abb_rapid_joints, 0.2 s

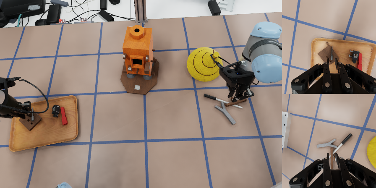R joints 74 -73 112 -114 -94 -123, 471 -385 66, -29 1 -96, 91 30 -28, 26. L joints -54 -98 -128 -43 89 21, 431 519 66, 0 0 -100, 25 -97 0, 25. Camera 166 -19 798, 42 4 -91, -3 -100 -5
T_ROB_R: MoveAbsJ [74.4,-72.9,111.5,-114.2,-93.6,-123.1], vmax, fine, tool0;
T_ROB_R: g_MoveTo 26.3;
T_ROB_L: MoveAbsJ [-54.1,-97.8,-127.8,-43.0,89.3,20.7], vmax, fine, tool0;
T_ROB_L: g_MoveTo 25.5;

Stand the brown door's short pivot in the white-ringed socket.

T_ROB_R: MoveAbsJ [74.1,-71.7,113.6,-118.0,-93.9,-123.3], vmax, fine, tool0;
T_ROB_R: g_MoveTo 26.1;
T_ROB_L: MoveAbsJ [-54.2,-100.0,-129.0,-39.6,89.3,20.7], vmax, fine, tool0;
